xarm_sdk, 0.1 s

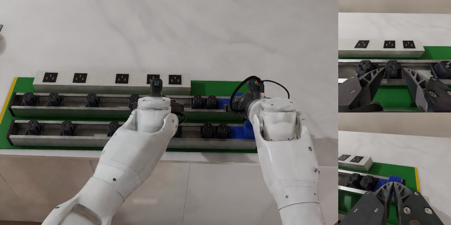R 658 -233 89, 78 12 -61, 15 -99 0, 0. L 662 7 59, 75 -2 -67, -3 -100 0, 41. Camera -4 -1 884, 61 -2 -79, -2 -100 2
right.set_servo_cartesian([658.1, -233.3, 89.1, -179.8, -52.5, 8.7])
right.set_gripper_position(0)
left.set_servo_cartesian([661.8, 7.2, 59.2, 179.8, -48.3, -1.5])
left.set_gripper_position(453)

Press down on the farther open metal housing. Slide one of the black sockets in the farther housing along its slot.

right.set_servo_cartesian([642.8, -235.8, 61.5, -180.1, -50.5, 8.9])
left.set_servo_cartesian([664.7, -6.8, 56.3, 180.2, -48.2, -1.9])
left.set_gripper_position(442)
